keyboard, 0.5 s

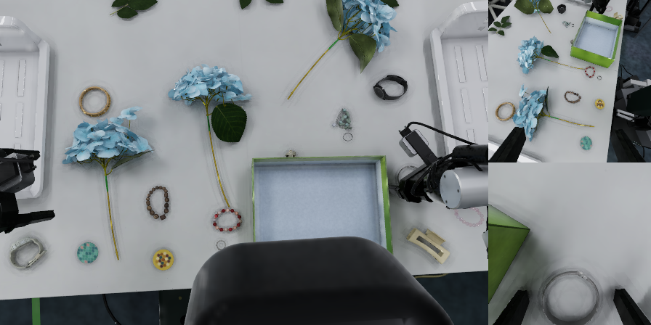R 364 1041 157, -15 96 22, 83 0 56, 87. L -313 731 99, 67 72 18, 33 -7 -94, 88. Camera 1055, 0 98 18, 100 0 0

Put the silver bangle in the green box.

R> d1 w1 x40
